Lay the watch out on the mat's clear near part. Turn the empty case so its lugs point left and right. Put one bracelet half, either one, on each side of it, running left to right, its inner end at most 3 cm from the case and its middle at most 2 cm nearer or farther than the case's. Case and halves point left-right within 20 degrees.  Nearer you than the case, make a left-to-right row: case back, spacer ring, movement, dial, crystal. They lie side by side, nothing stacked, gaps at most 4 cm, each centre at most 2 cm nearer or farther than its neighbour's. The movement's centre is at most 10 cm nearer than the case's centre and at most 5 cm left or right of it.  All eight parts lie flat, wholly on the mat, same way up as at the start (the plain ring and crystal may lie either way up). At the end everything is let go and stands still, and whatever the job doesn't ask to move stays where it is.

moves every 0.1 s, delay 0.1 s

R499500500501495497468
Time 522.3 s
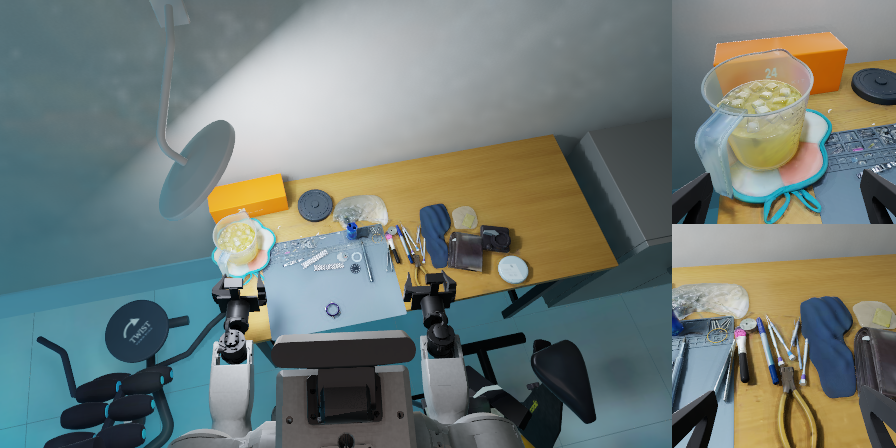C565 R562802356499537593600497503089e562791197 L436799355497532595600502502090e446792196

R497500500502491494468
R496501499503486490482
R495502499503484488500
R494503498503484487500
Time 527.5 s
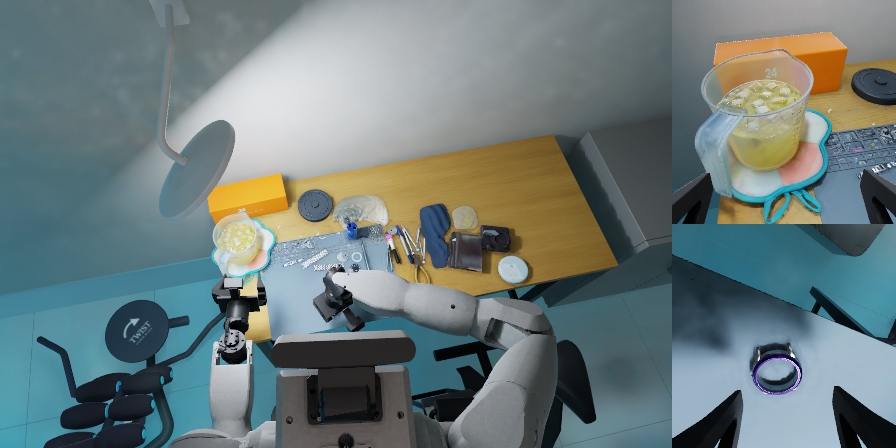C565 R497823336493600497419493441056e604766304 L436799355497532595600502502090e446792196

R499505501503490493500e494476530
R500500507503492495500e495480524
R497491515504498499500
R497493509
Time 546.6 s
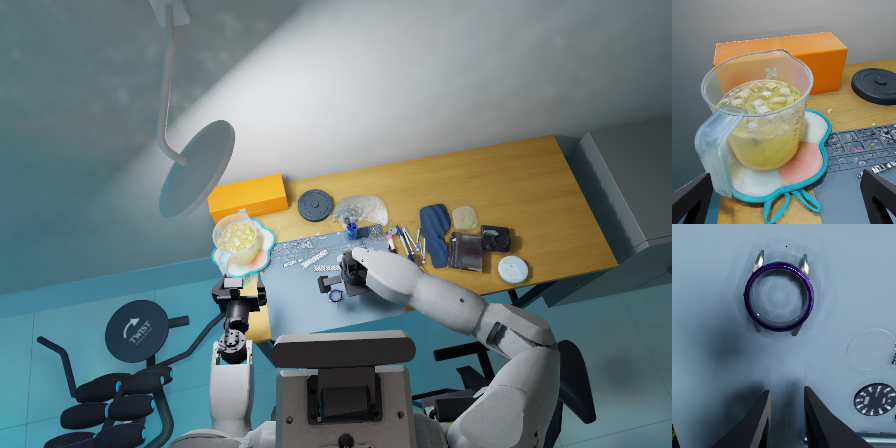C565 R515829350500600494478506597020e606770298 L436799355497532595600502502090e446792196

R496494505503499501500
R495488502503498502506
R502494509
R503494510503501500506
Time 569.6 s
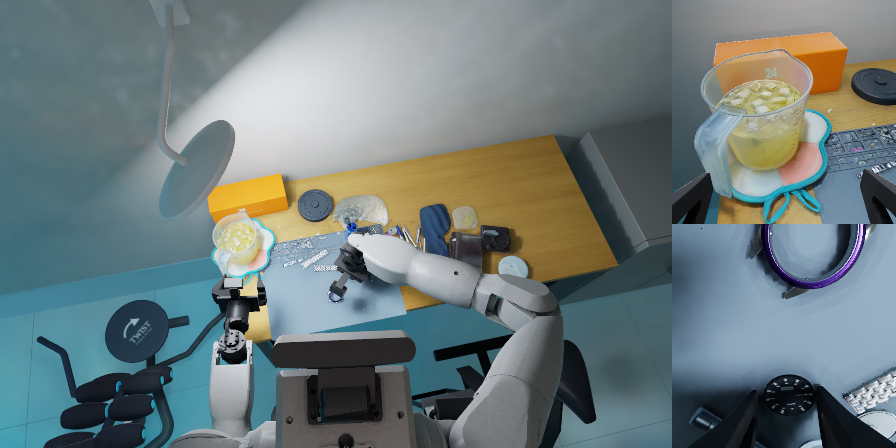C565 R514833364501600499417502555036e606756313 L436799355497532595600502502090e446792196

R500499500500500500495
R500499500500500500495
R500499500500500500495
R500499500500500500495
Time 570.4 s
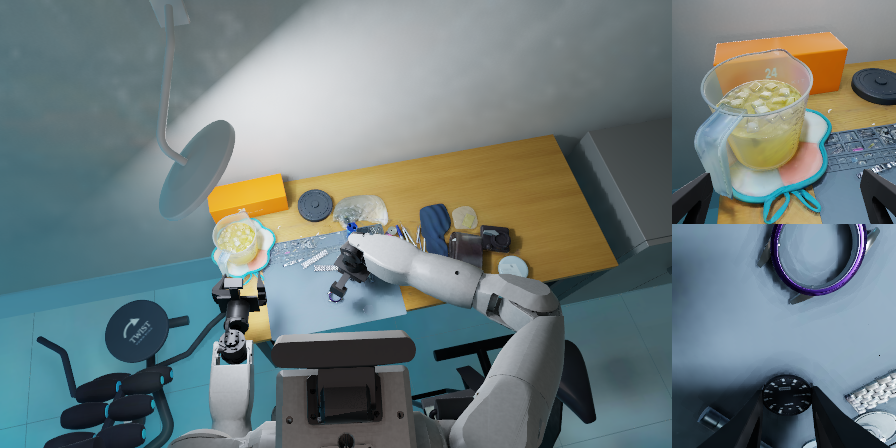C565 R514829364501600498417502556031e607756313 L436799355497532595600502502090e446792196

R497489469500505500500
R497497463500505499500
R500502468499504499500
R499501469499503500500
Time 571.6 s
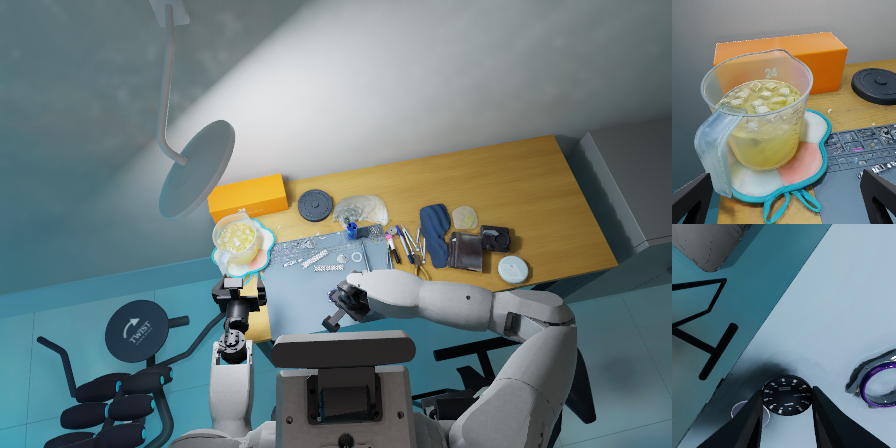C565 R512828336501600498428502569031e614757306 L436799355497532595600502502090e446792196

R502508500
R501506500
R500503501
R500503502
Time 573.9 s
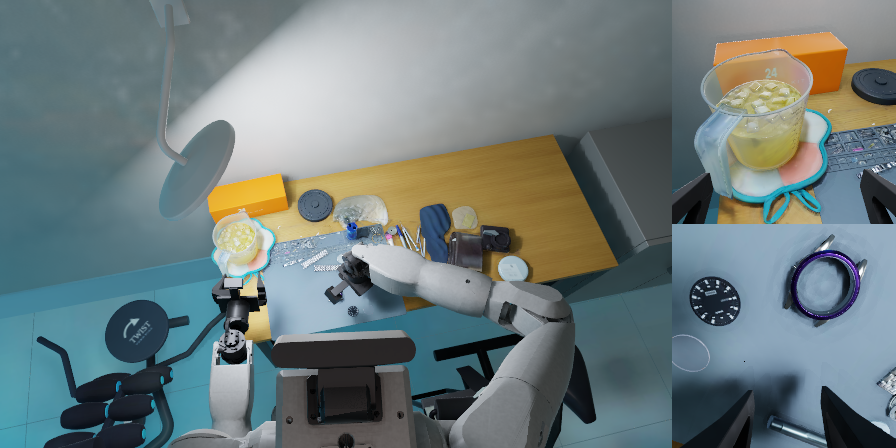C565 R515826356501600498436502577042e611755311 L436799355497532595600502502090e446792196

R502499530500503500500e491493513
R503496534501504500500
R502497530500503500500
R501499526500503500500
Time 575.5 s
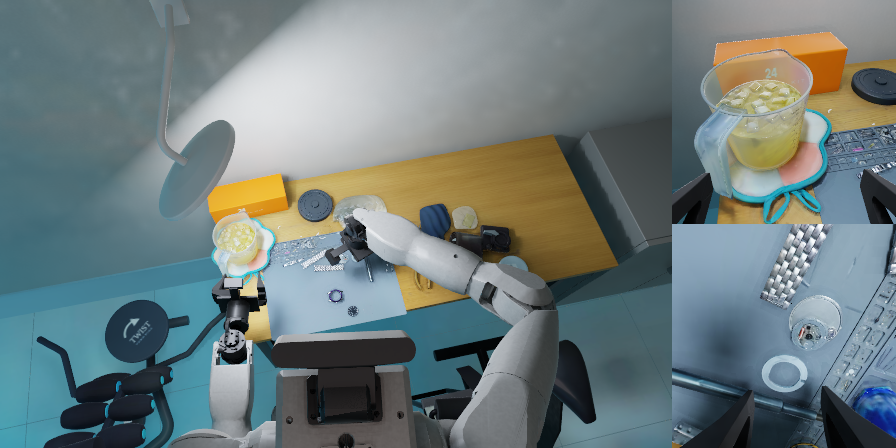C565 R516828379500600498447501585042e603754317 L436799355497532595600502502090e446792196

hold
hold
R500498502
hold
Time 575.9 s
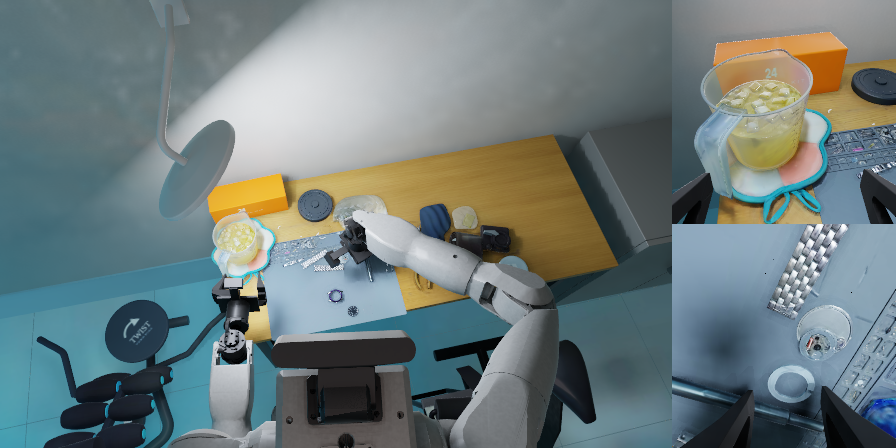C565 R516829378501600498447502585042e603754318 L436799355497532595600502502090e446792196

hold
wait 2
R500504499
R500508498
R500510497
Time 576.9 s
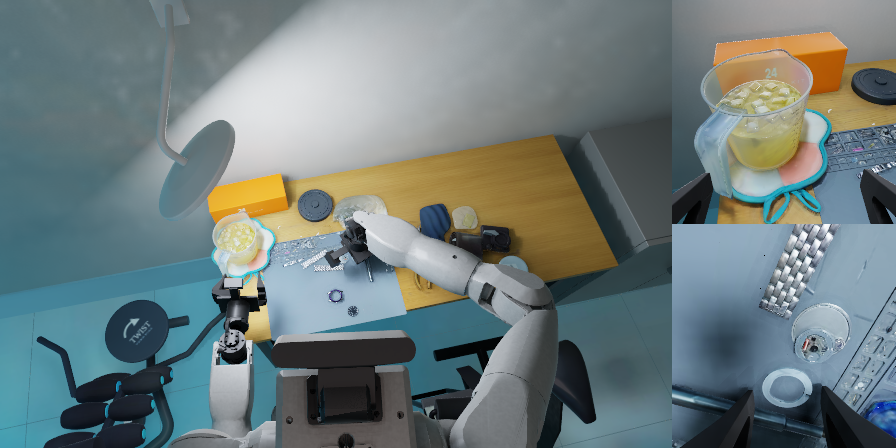C565 R516831379500600499448501585042e602754317 L436799355497532595600502502090e446792196

R499507498
R499504498
R498502498
R499502498
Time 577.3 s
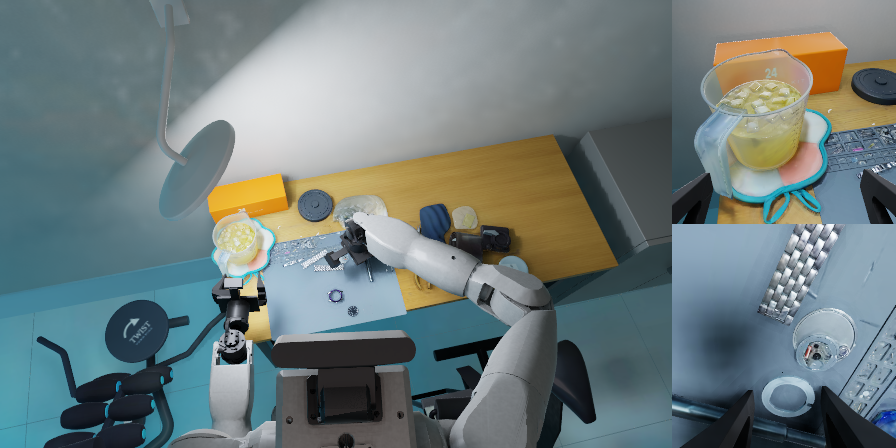C565 R516833379500600498448502585042e602755317 L436799355497532595600502502090e446792196

R499502498
R499502499
R499502499
R499501499
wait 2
R499501499500500500495
R499501499500500500495
R499500499500500500495
R500501500500500500495
R500501500500500500495
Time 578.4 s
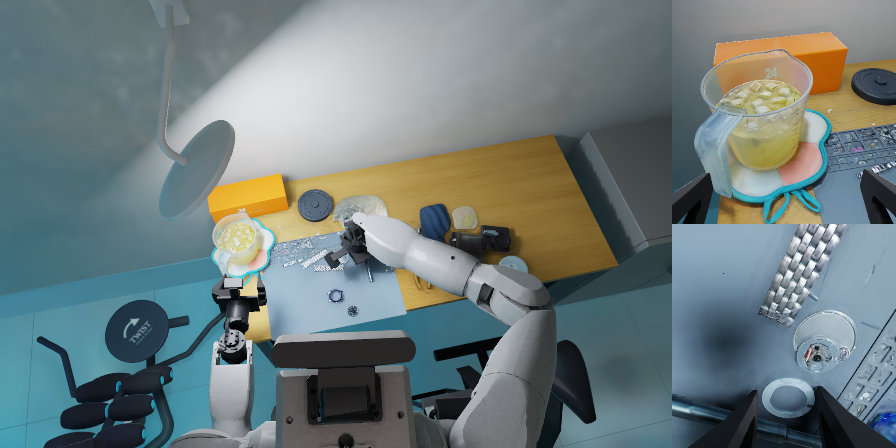C565 R516833379501600498448502585034e602755317 L436799355497532595600502502090e446792196

R500501500500501500495
R500500500500501500495
R500500500500500500495
R500501500500500500495
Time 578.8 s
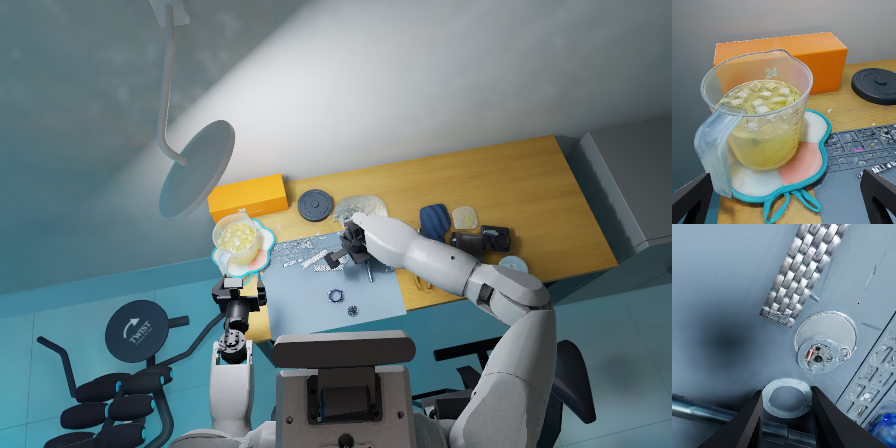C565 R516833379501600498448502585030e602755317 L436799355497532595600502502090e446792196

R500501500500500500495
R503491505500500500508
R506482509
R498479496501498500500
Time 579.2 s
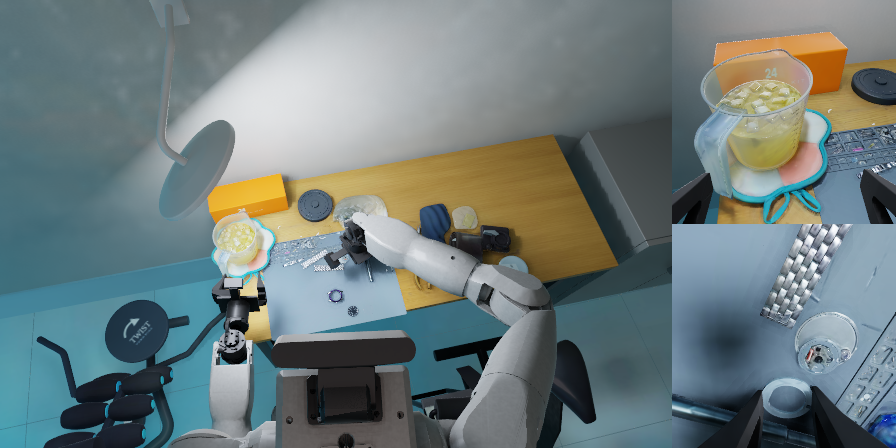C565 R516833378500600497447502585030e602755317 L436799355497532595600502502090e446792196

R490478483501496500500
R492484485
R492493483500498499500
R490497478500498498500
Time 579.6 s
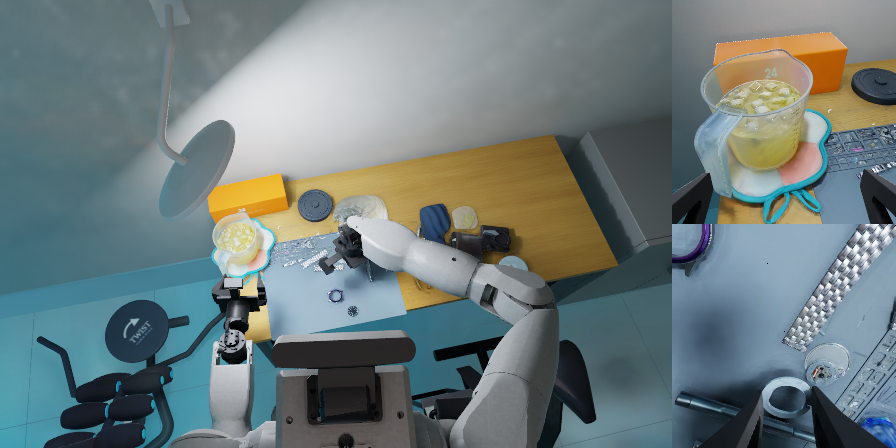C565 R511827373500600499443501582030e603754317 L436799355497532595600502502090e446792196

R486496474500497499500
R485496473500497500500
R484497472500497500500
R484497473500497500500
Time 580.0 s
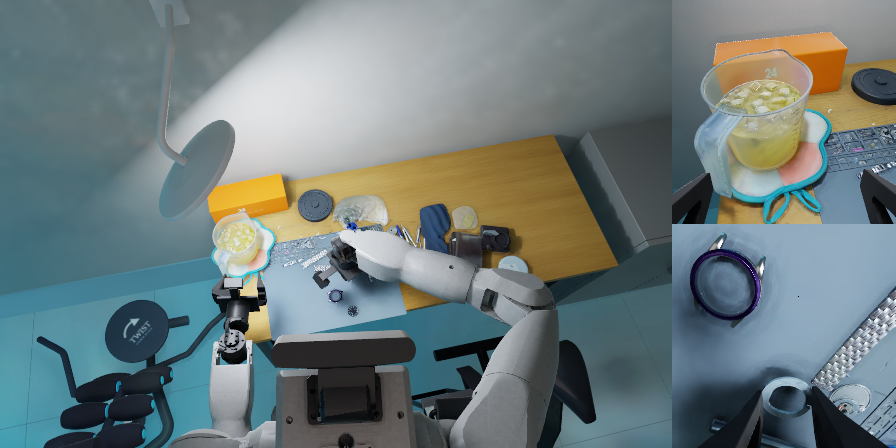C565 R506827361500600499439501580030e603755316 L436799355497532595600502502090e446792196

R483497473500496500500
R482496472500496499500
R484496474500497499500
R482496473499497500500
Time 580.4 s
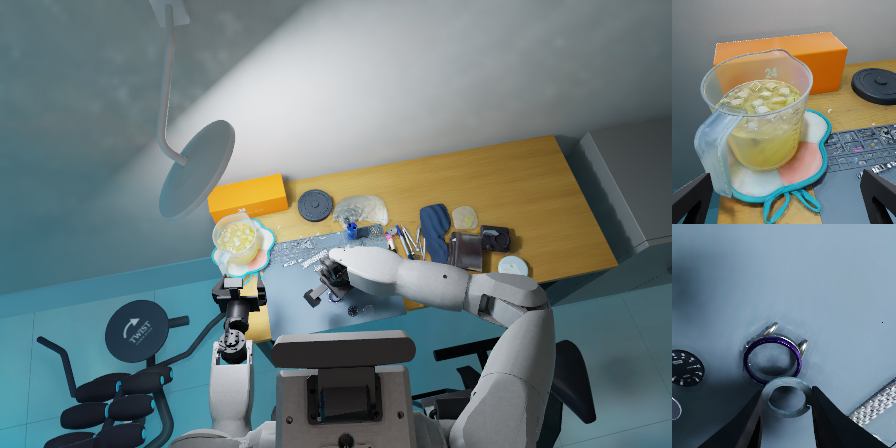C565 R500827350501600499435501576030e601757316 L436799355497532595600502502090e446792196

R483496473500497500500
R484496474500497500500e492500504
R491496485e496498504
R493497491500498499500
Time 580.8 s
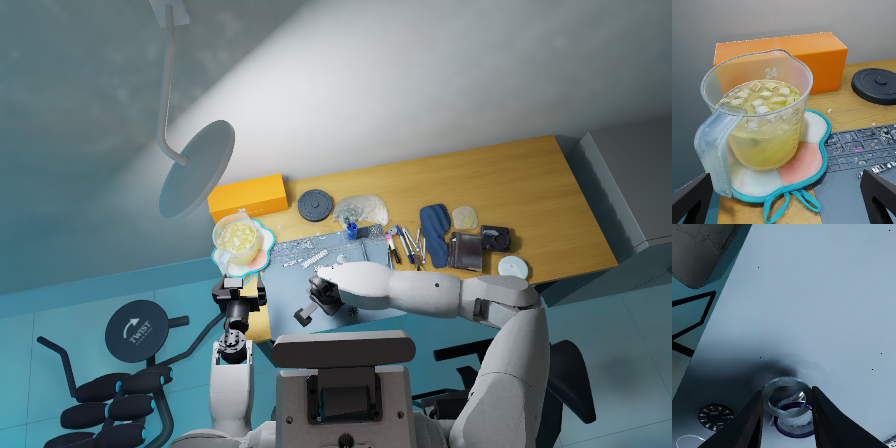C565 R493827338501600498431502573030e598759316 L436799355497532595600502502090e446792196

R493497493501498499500
R492498491501497500500
R495498493
R500502499500497500500
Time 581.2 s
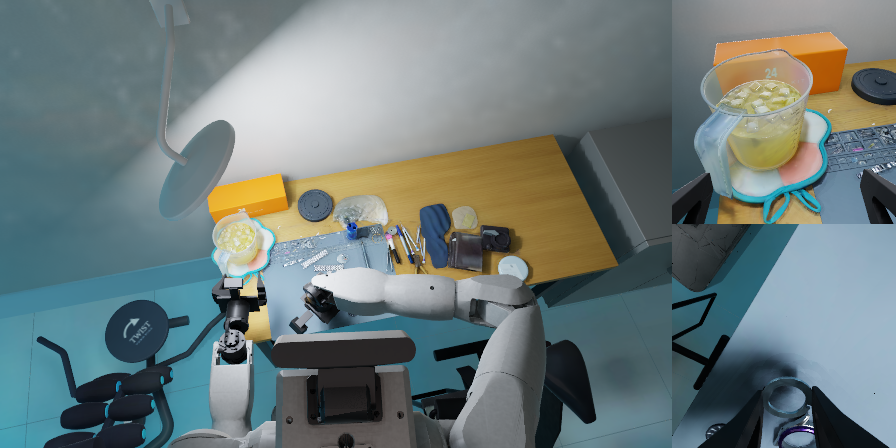C565 R490827334500600498429502570030e596759317 L436799355497532595600502502090e446792196

R503505503500495499500
R503507503500495499500
R502505503e499505496
R501504504e500506495
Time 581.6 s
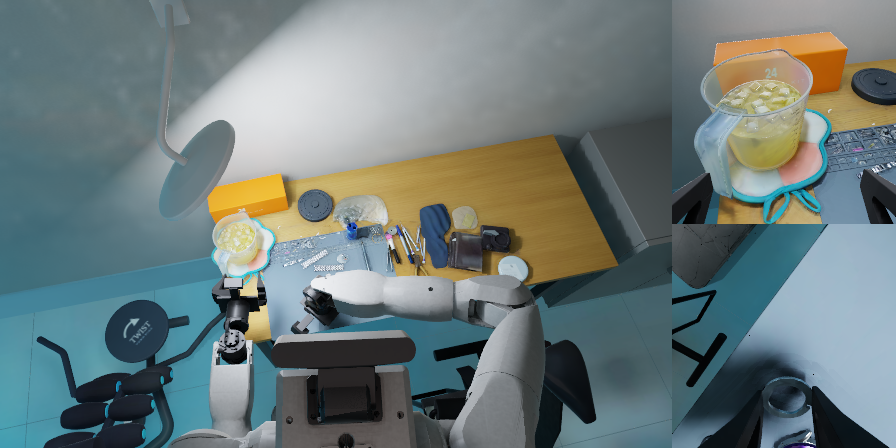C565 R490830333501600498424502565030e595760317 L436799355497532595600502502090e446792196

R502503501
R502502502
R502503503
R502502503
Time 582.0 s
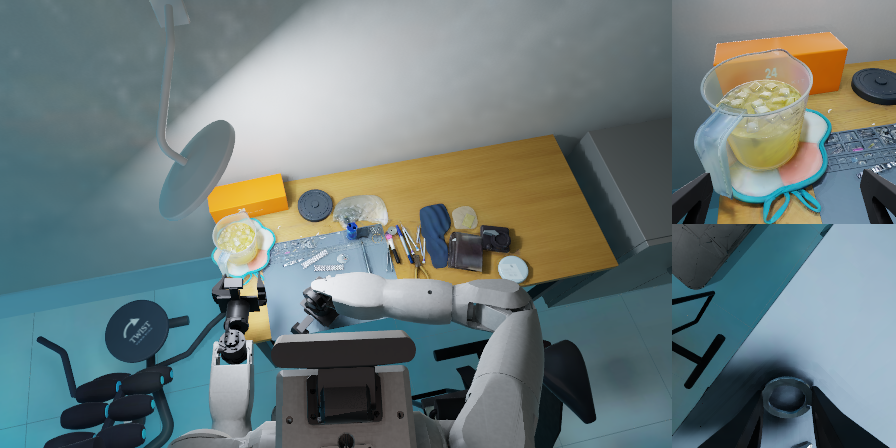C565 R490832333501600497424502565030e595762315 L436799355497532595600502502090e446792196

R502499504
R502498503
R502498503
R502498503
R502498503
R502498503
R502499502
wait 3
R500499500500500500514
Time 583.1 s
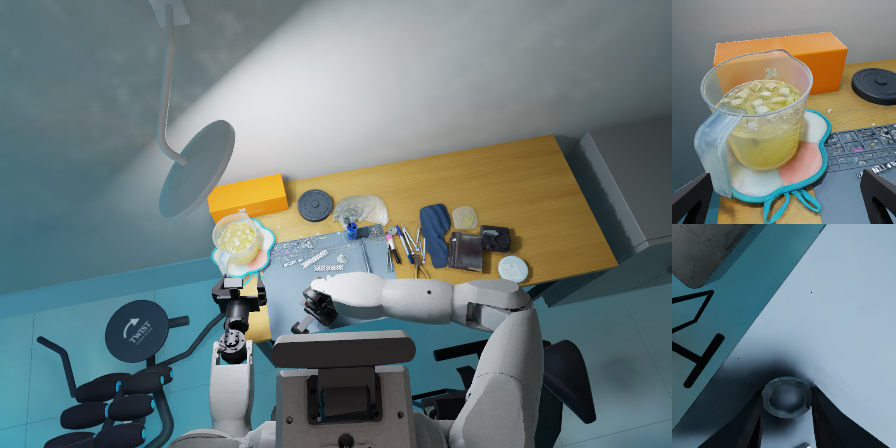C565 R490833334501600498424502565030e595762315 L436799355497532595600502502090e446792196

R500499500500500500511
R501491503500500500505
R503482506
R508481519501498500500
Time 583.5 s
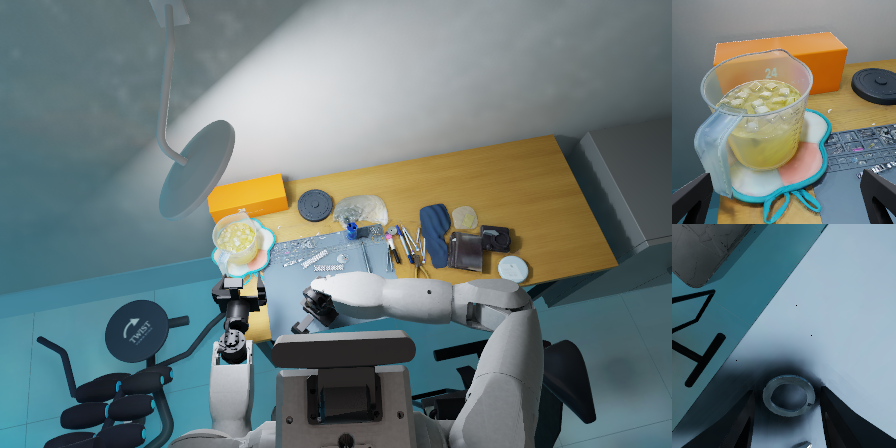C565 R490831334501600497424503565041e595760316 L436799355497532595600502502090e446792196

R513484531501495500500
R512492524500497500500
R512497524500498500500
R513500528500496500500
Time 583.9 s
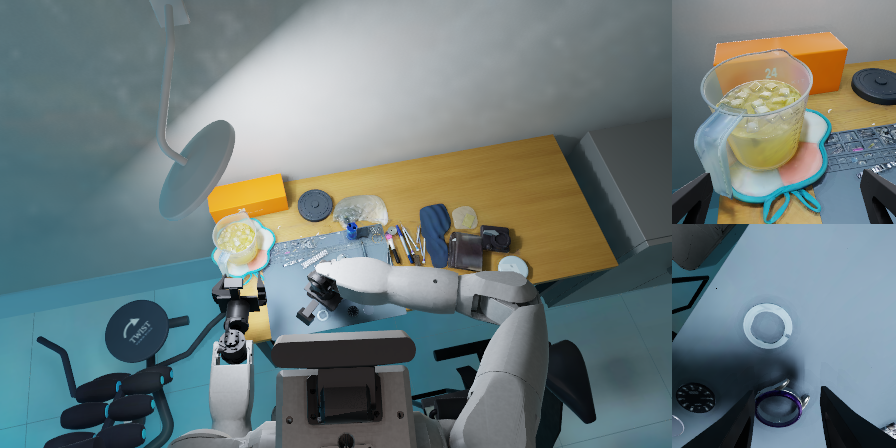C565 R493826344501600499421501561041e597757318 L436799355497532595600502502090e446792196

R515501530500496499500
R516500534500497499500
R515499536500497500500
R514498535501497501500
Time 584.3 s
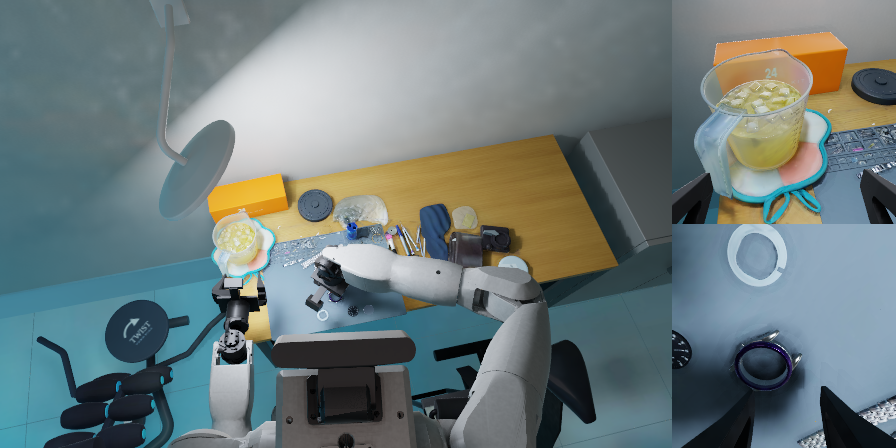C565 R498827354502600497417503555041e598754320 L436799355497532595600502502090e446792196

R515498534500496500500
R515499531500496500500
R512499529501498500500
R507498521500498500500
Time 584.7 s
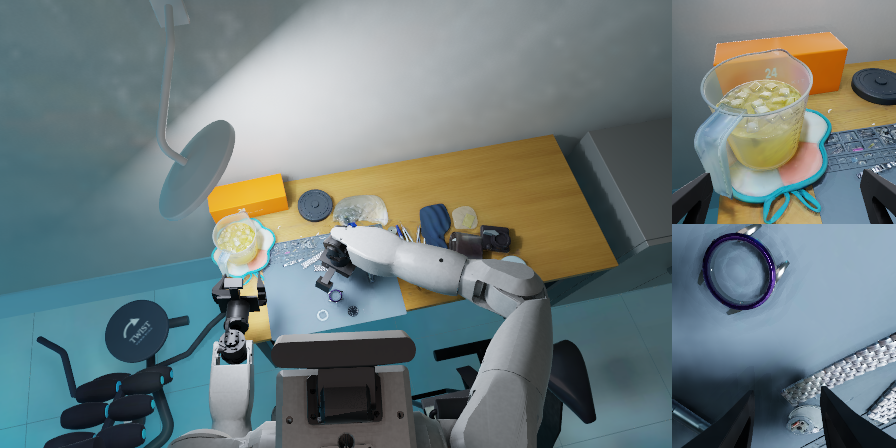C565 R504827368502600498414503551041e598751322 L436799355497532595600502502090e446792196

R506500515499497500500
R505501514500497501500
R503501512
R502501509500498500500
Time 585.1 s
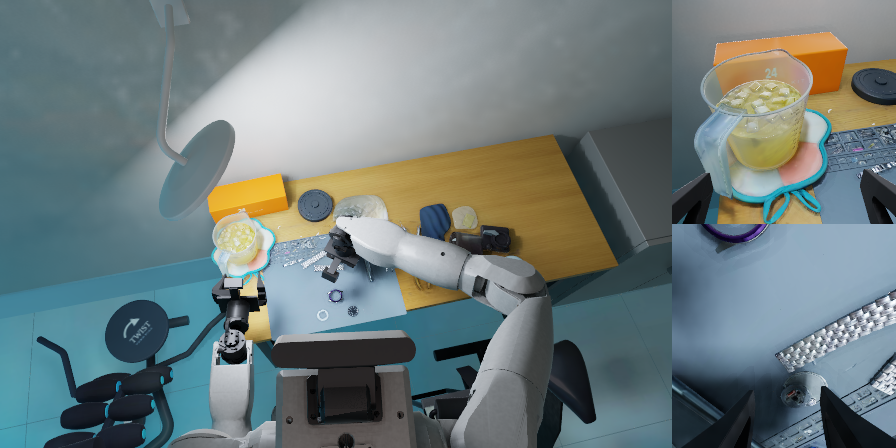C565 R507828375502600498412503547041e598749323 L436799355497532595600502502090e446792196

R502500508
R499499506
R498502502500497501500
R497505500500495501500
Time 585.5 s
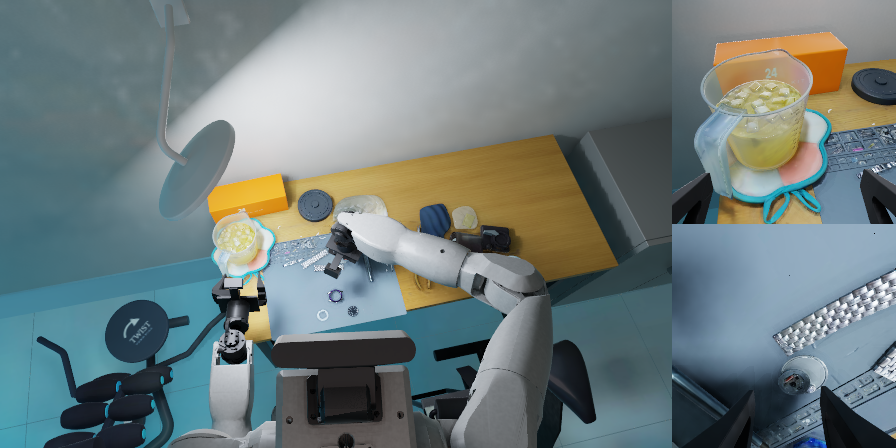C565 R508828377502600498411502545041e598749324 L436799355497532595600502502090e446792196

R498507500500495500500
R499507500500496500500
R498503500
hold
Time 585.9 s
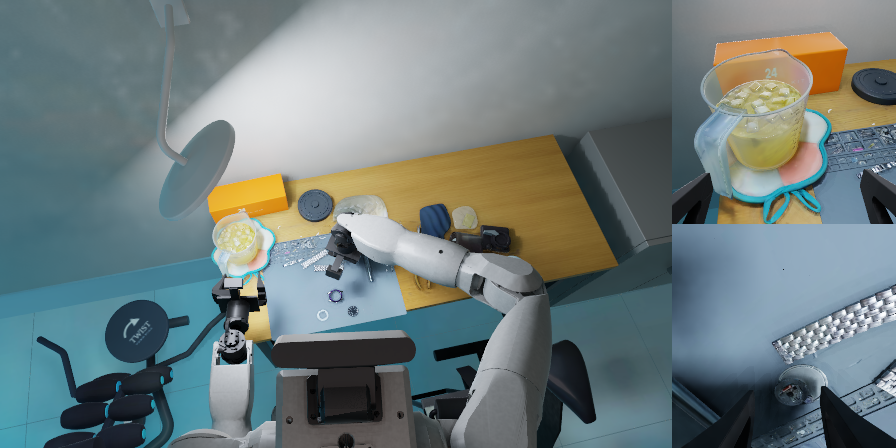C565 R508830377501600498408502540041e597749324 L436799355497532595600502502090e446792196

hold
hold
R499502500500500500495
R499504499500500500495
R500506500
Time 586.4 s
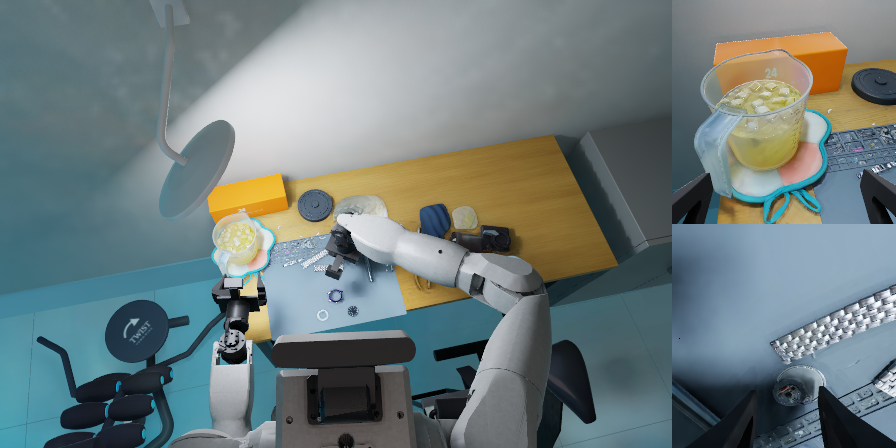C565 R507830377501600498408502540037e597749324 L436799355497532595600502502090e446792196

R500507500
R500508499
R500507498
R500505498
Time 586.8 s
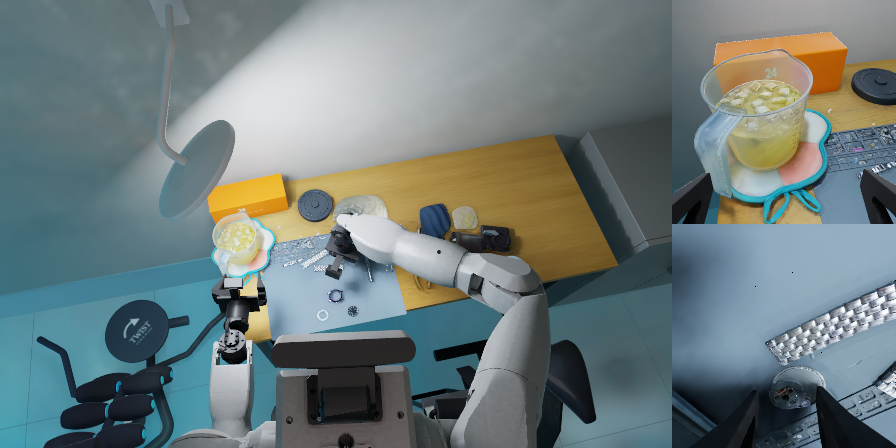C565 R507832378501600499408502540036e596750324 L436799355497532595600502502090e446792196

R500502499
R500502499
R500502499
R500502498
R500502499
R500502499
R500502499
R500502498
R500501499500500500495
R500501499500500500495
R501501498500500500495
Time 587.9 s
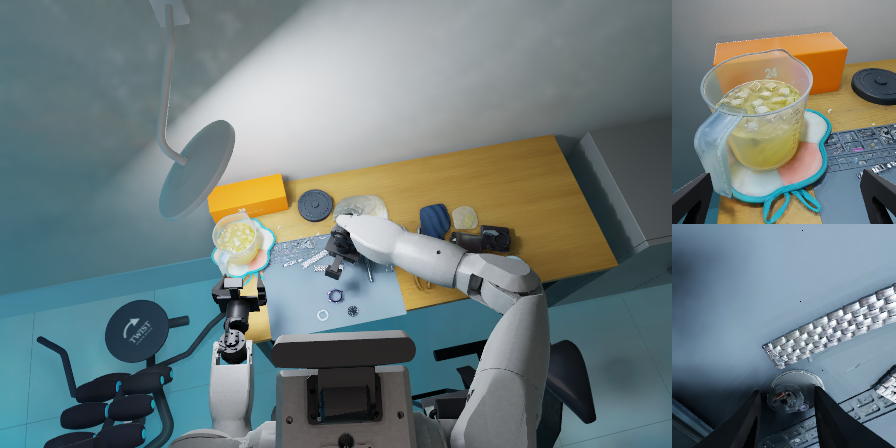C565 R507832378500600499408501540031e596750324 L436799355497532595600502502090e446792196

R501500498499500500495
R501500498499500500495
R501500499500500499495
R502501499500500499495
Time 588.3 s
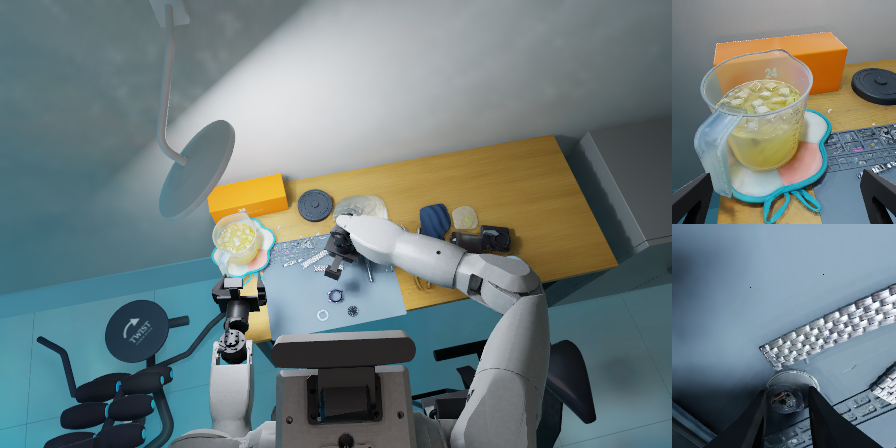C565 R507832378500600499408501540026e596750324 L436799355497532595600502502090e446792196

R501500500500500500495
R501500500500500500495
R501501500500500500495
R500500500500500500495
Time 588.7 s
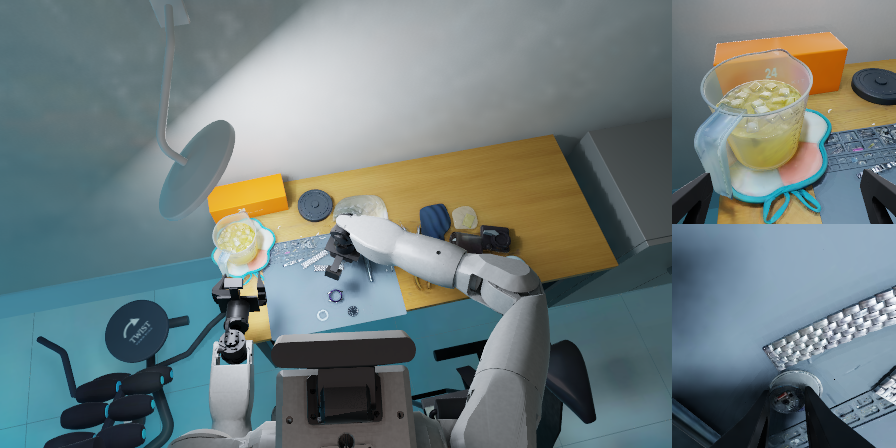C565 R507832378501600499408501540022e596750324 L436799355497532595600502502090e446792196

R500500500500500500508
hold
R503492504
R506483508
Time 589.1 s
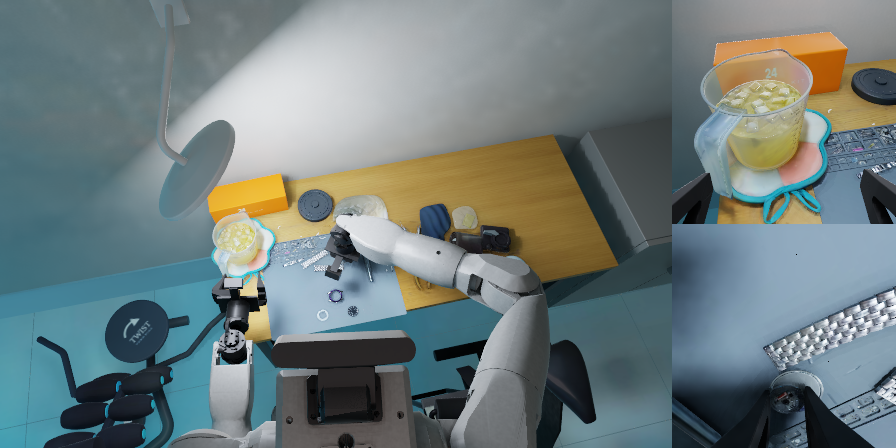C565 R507832378501600499408502540021e597750323 L436799355497532595600502502090e446792196

R501479494
R497478480
R495484484
R494490483
